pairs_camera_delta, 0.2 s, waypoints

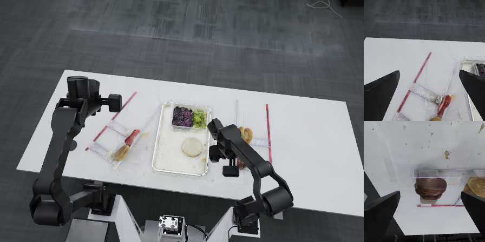R 228 162 936, 39 44 81, 12 -90 43, 85. L -302 -91 833, 5 -34 94, 100 7 -3, 86. Camera 999, 2 -46 -89

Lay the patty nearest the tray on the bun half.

R: position x=+1 y=+0 z=+0 rotation rx=+0.0 ry=+0.0 rz=+0.3 grip=+1 | L: position x=+0 y=+0 z=+0
